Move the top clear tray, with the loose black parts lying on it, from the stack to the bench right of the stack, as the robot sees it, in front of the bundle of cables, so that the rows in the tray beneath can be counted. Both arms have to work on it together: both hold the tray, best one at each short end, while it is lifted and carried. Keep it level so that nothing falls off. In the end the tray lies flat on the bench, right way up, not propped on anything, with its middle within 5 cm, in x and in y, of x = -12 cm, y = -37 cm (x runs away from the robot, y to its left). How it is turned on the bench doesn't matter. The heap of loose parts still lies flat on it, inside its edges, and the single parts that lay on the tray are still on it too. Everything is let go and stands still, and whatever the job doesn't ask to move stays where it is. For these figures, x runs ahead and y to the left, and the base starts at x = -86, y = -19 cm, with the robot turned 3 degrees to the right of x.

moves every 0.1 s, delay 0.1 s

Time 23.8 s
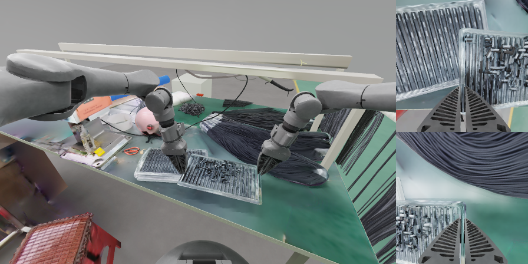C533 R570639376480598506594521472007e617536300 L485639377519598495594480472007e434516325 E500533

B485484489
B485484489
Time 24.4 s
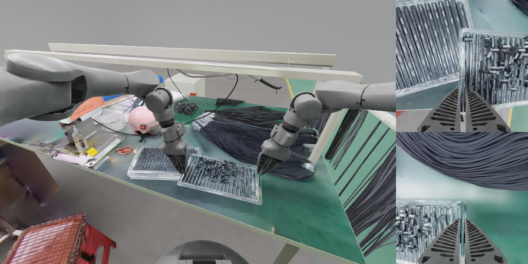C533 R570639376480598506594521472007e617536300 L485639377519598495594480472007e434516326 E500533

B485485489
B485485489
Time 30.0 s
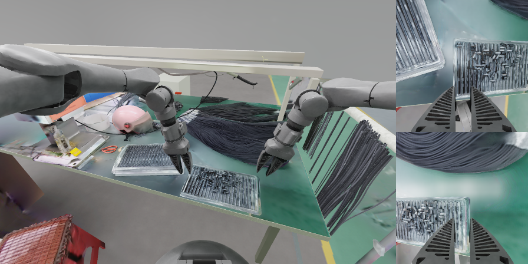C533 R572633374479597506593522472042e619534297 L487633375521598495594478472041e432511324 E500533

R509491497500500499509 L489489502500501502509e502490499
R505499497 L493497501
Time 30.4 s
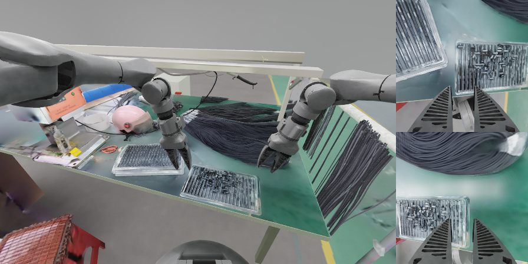C533 R573630374478597507593523473050e620532296 L486630375521598495594479472049e432509324 E500533

R506503499 L494502502
R506503499 L494502501
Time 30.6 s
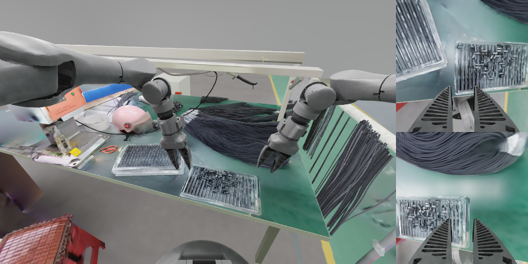C533 R573630374478597507593523473050e620532296 L485630376520598495594479472049e432509324 E500533

R504502499 L495501501
R502502499 L497501501
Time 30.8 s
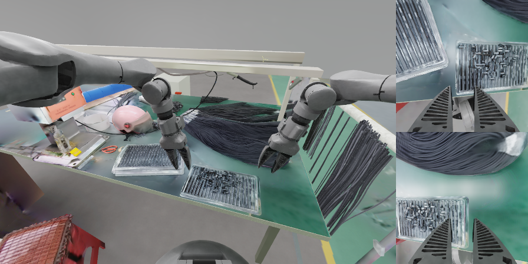C533 R574630373479598507593522472050e620532296 L485630376520598495594479472049e432509324 E500533

L498501500
hold
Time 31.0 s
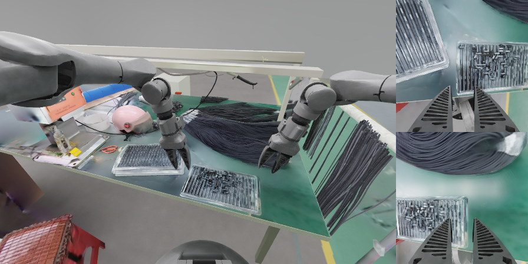C533 R574630373479598506594522472050e620532296 L485630376520598495594480472049e432509324 E500533

hold
hold
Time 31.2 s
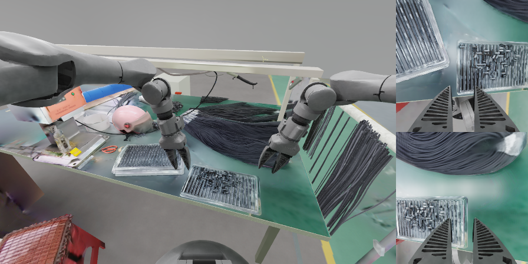C533 R574631373479598506594522472050e620532296 L484630376520598495594480472049e432509324 E500533

hold
hold
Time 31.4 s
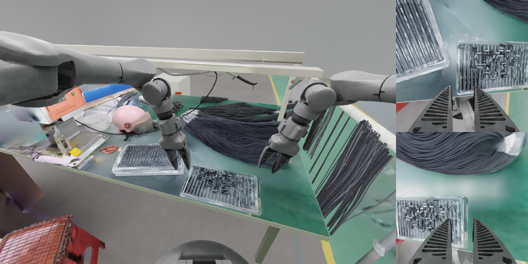C533 R574631373479598506594522472050e620532296 L484630376520598495594480472049e432509324 E500533

hold
hold
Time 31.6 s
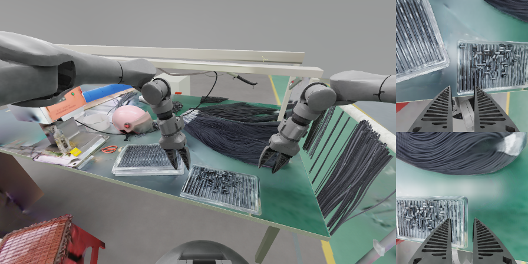C533 R574631373479598506594522472050e620532296 L484630376520598495594480472049e432509324 E500533

hold
hold
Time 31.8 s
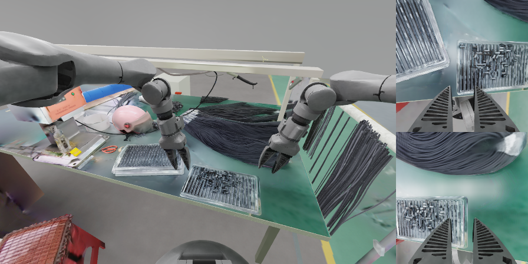C533 R574631373479598506594522472050e620532296 L484630376520598495594480472049e432509324 E500533

hold
hold
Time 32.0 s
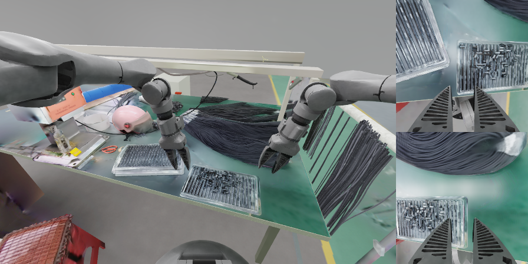C533 R574631373479598506594522472050e620532296 L484630376520598495594480472049e432509324 E500533

hold
hold
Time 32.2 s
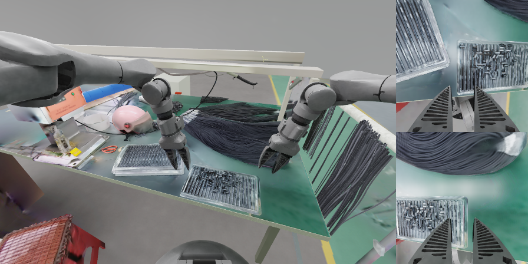C533 R574631373479598506594522472050e620532296 L484630376520598495594480472049e432509324 E500533

done
